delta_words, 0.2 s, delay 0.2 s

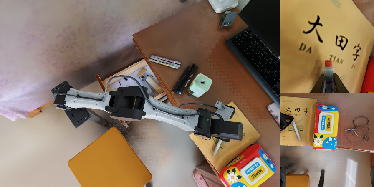R 320 455 -190, 41 86 31, 62 -1 -78, 98. L 353 759 50, 65 76 0, 69 -60 -40, 10. Camera 786, 0 96 26, 100 0 0

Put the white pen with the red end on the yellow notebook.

R right 0 open 1 L left 1 up 5 away 1 open 18
